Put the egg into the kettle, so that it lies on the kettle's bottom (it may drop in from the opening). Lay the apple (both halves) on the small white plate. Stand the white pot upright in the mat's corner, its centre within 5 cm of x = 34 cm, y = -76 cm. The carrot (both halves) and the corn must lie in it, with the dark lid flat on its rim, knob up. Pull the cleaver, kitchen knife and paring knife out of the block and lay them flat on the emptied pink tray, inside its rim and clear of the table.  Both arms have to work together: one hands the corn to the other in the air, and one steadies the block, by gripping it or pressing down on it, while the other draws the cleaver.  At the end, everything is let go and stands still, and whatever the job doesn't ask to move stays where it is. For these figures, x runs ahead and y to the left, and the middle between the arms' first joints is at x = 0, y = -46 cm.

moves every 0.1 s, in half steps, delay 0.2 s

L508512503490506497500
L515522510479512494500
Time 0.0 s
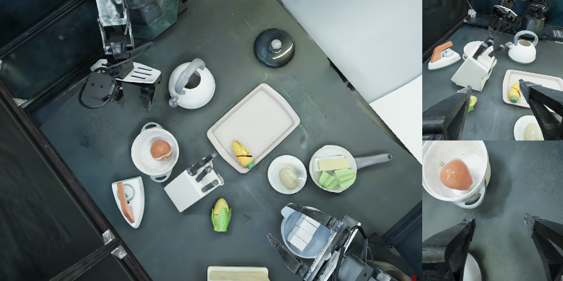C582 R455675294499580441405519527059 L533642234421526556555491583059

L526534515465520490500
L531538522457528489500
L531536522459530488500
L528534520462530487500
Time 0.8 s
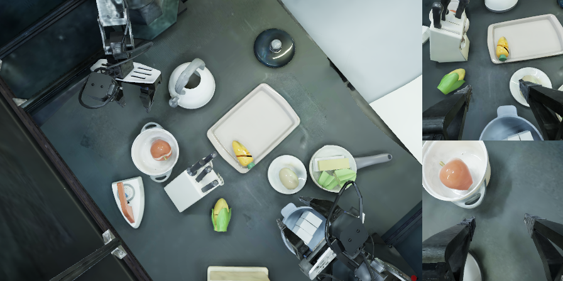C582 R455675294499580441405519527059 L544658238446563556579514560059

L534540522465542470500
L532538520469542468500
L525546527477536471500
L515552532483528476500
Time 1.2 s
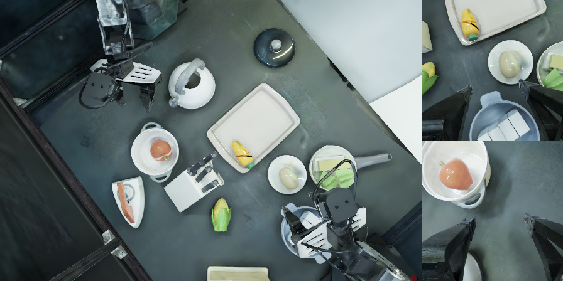C582 R455675294499580441405519527059 L551667241474583550594509533059

L504544531493514487500
L498534529498506496500
L494514521
L492500514
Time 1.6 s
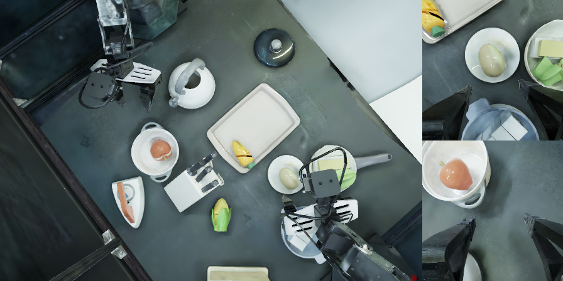C582 R455675294499580441405519527059 L553676245489589544598501522059

L494492508
L494490508
L494490508
L495490506
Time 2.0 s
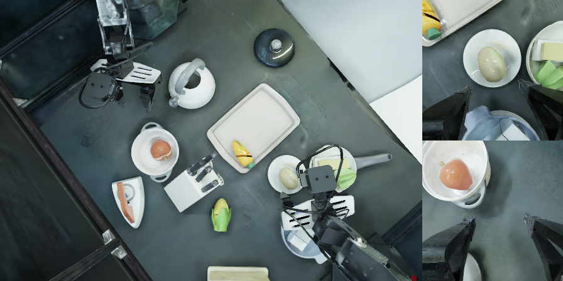C582 R455675294499580441405519527059 L553678246489589544598501522059

L496494505
L498494503
L499496502
hold
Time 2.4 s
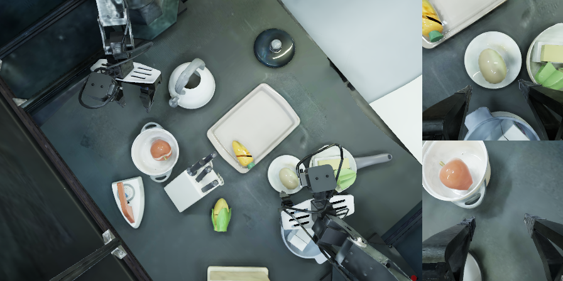C582 R455675294499580441405519527059 L552677247489589545598501522059

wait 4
L499518512501498498500
L497538520501496498500
L497550526
L497550523
L497546520
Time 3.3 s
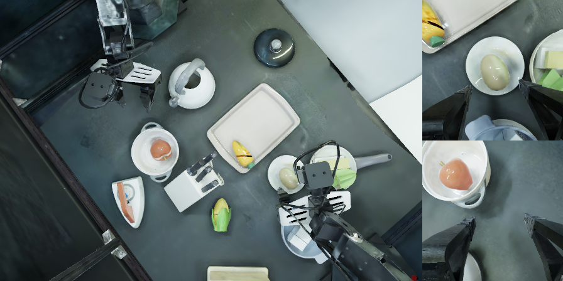C582 R455675294499580441405519527059 L551681250488588546597502523059

L495542519501498498500
L497526513
L499514504
L502506501
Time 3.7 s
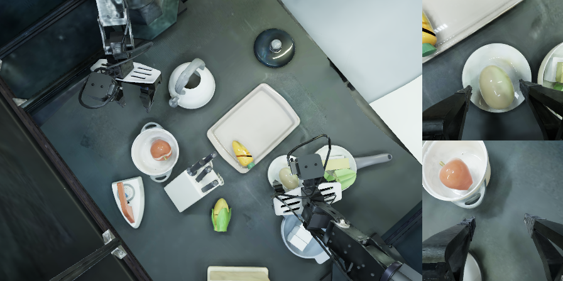C582 R455675294499580441405519527059 L550687254488588547597501523059

L501504498
L501504498
L502504497
L501504498
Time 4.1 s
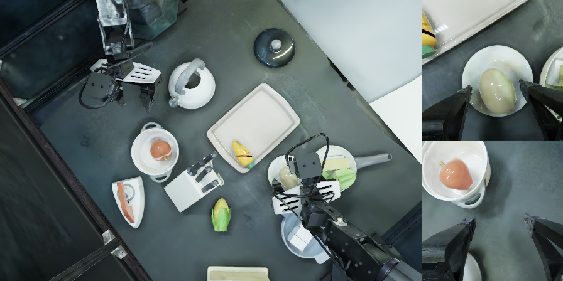C582 R455675294499580441405519527059 L550688254488588547597501524059

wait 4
R504492488508494503500 L501502498498500499463
R507484475517490508500 L500500500498500499463
R516466451528480510500 L501500498500500500476
R524454435537472509500 L500500500500500500482
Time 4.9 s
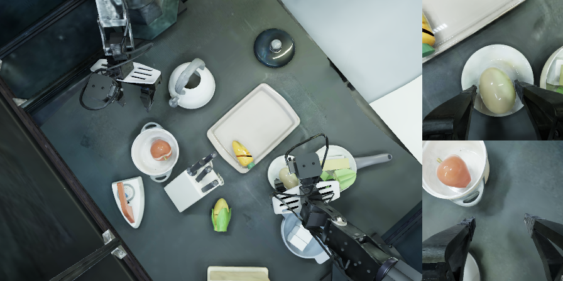C582 R455675294498584445405515526059 L550688254488588546597501524041

R529450428542466502500 L499492502500500503482
R530448427544466496500 L498482503502500504482
R527446430540464488500 L493460499502498504490
R523446432538464484500 L487440494503496502490
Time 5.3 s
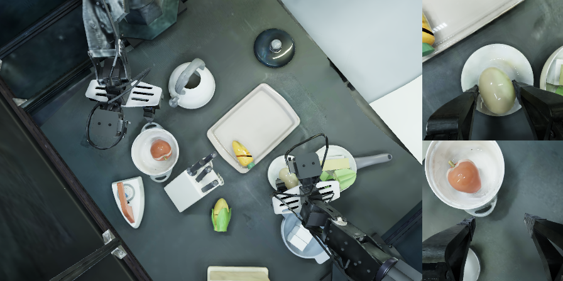C582 R459670284503595470401506509059 L550687254488588546597501524041

R520460436532462482500 L469440524500488503490
R523472439527462478500 L449448552499478504490
R523506457515474484500 L435460576499474507490
R521534473506488489500 L432472586501476508490
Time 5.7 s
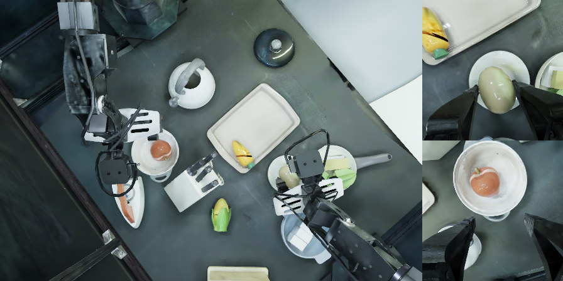C582 R463665274517599496402516488059 L546678257484588545594501533041

R517534485497496495500 L424476590503474510490
R514524488494498498500 L418476591503472510490
R511510493 L414474595501472511490
R511498496 L413472600501470511490
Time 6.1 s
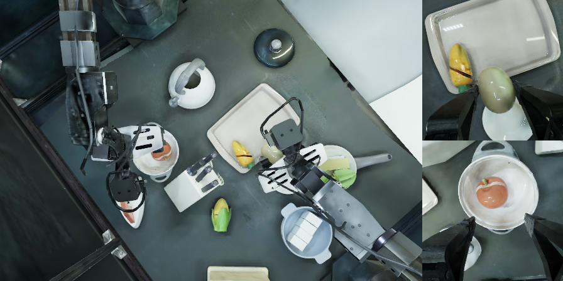C582 R464672271520598500403520486059 L534675272474587542586502550041

R511492499 L408468603503468512490
R508490499 L406466606503468512490
R508490499 L406466606503468512490
R510490497 L405464604503466512490
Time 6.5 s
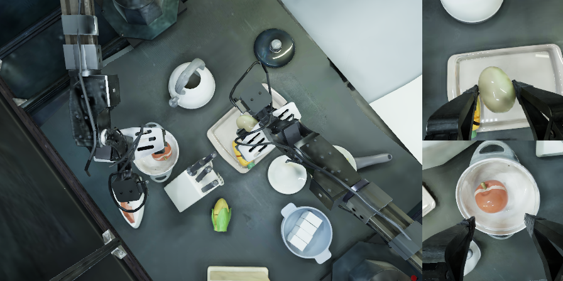C582 R465674271520598500403520486059 L519672290462586535573505568041

R507490498 L415470585501476511490
R506490499 L424476567503484510490
R501492498 L441480543502492507490
R501490498 L452480526503496505490
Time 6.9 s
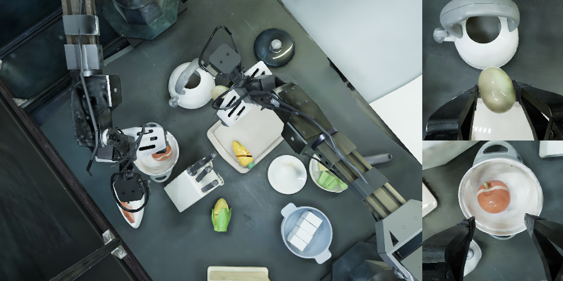C582 R466673271521598500403521485059 L505671306454584528561508578041

R501492498 L467478512503498505490
R501494498 L476474501503498505490
R501496498 L482474496
L482472496505498504490
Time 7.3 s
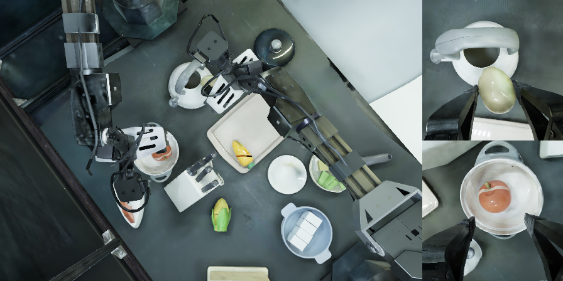C582 R466673271521598500403521484059 L502672310453584527561508579041

L484472495
L482472494503498505490
L485476496
L491476498
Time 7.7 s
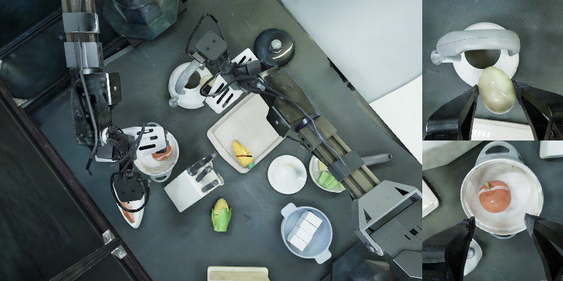C582 R466673271521598500403521484059 L501672310453584527560508579041

L496478502
L497482500
L497488500
L497490500
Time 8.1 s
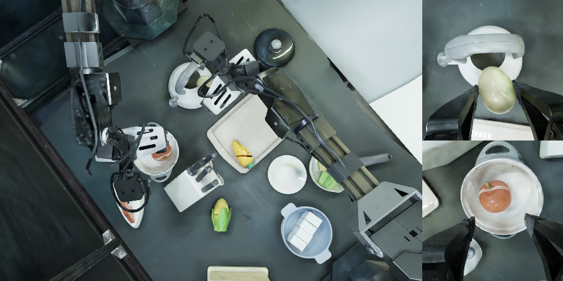C582 R466672271521598500403521484059 L500670310452583528560508580041

L500496500
hold
hold
hold
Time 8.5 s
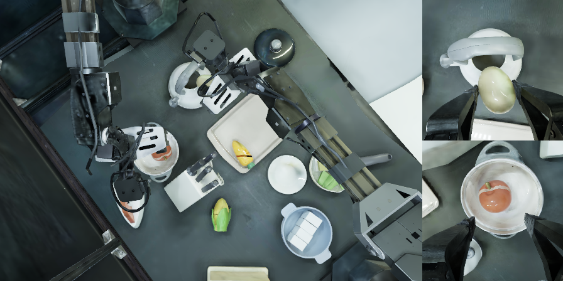C582 R466672271521598500403521484059 L500669310451582528560508580041

hold
R507522498 L491498505498502499490
R514544496 L479496511497506500490
R518564499 L472502513496504499490
R519576505 L473522512494502498490
R517576508507500498500 L474528510494502498490
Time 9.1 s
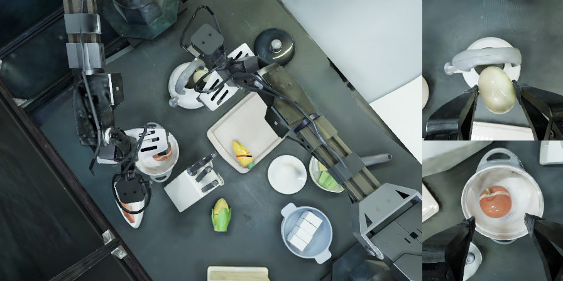C582 R467676269521598496403520483059 L497665311450581530562509578041

R513570510507500498500 L477532513
R506552512506500499500 L485530506
R504534514507502501500 L494528501
R503524512507500501500 L500522500
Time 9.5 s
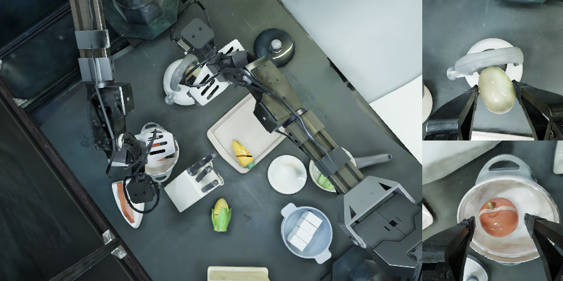C582 R469684268521598496404521483059 L493666313450582529563510577041

R502522514507500501500 L500522500
R503522512507500501500 L500524500
R500522513507502501500 L500524500
R503516510 L501520498
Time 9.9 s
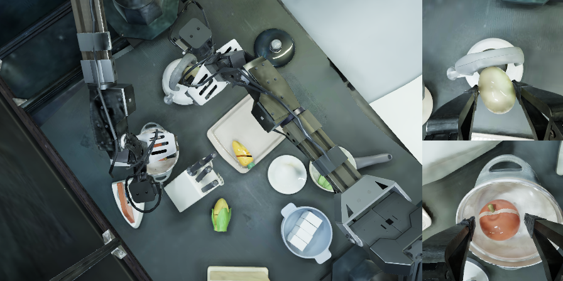C582 R470685268521598497404521483059 L492667313451582529563510577041

R501510506 L500512500
R502506504 L501506498
hold
hold
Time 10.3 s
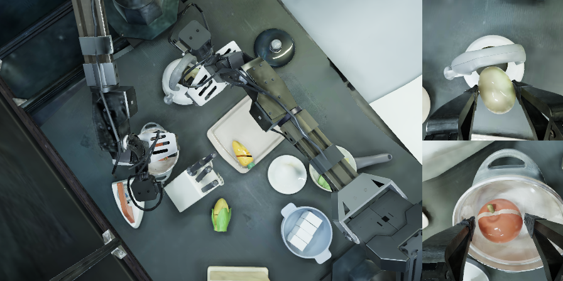C582 R470687270521598499404521484059 L492669313451583528563510577041

hold
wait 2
R500500500498500499469
R500500500498500499469
R500500500501500498477
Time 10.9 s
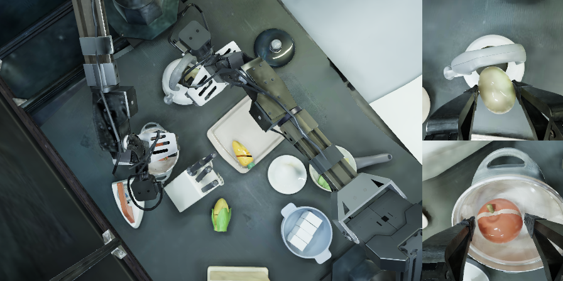C582 R470687270521598499403521484052 L492669313451583528563510577041

R500500500501500498478
R498486493497500500478
R498472483493500499490
R490448484493500499490
R481422485494502501490
